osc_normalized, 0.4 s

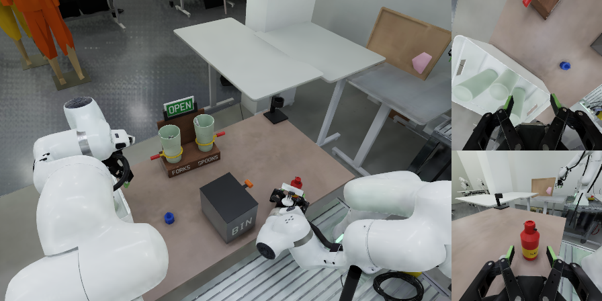R 231 -264 48, 47 -84 -27, -87 -49 0, 74. L 522 339 204, 0 0 -100, -76 -65 0, 83. Camera -182 337 982, 59 -38 -72, -54 -84 1

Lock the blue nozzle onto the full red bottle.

[0.031, -0.055, -0.019, 0.000, 0.000, 0.000, -0.78, -0.218, -0.233, -0.136, -0.003, 0.003, 0.231, -1.00]
